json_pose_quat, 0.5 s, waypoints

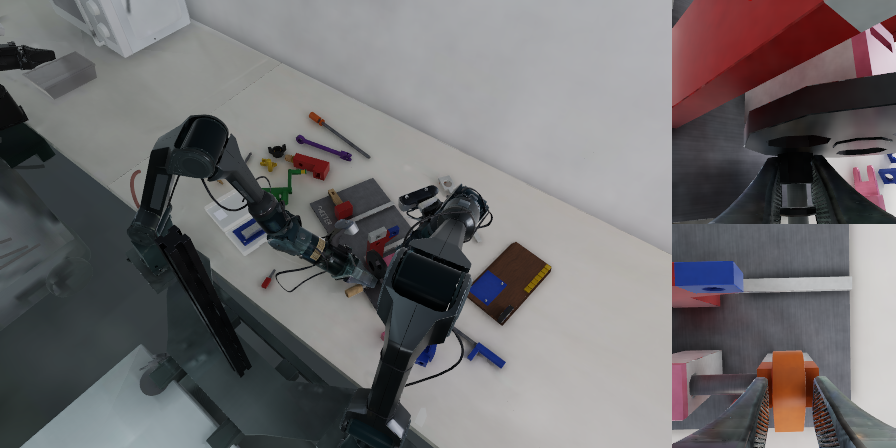R 362 -147 100, 10 29 -95, 93 -36 -1, 25. L 248 -94 39, 39 -73 -55, -24 -66 71, 18. Camera -153 -356 907, 44 39 -81, 67 -75 0
{"right": {"position": [0.362, -0.147, 0.100], "rotation": [0.090, -0.814, -0.560, -0.124], "gripper": 0.025}, "left": {"position": [0.248, -0.094, 0.039], "rotation": [0.409, 0.881, -0.025, 0.235], "gripper": 0.018}}

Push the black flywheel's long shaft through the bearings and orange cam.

{"left": {"position": [0.253, -0.095, 0.039], "rotation": [0.410, 0.881, -0.021, 0.237], "gripper": 0.000}}
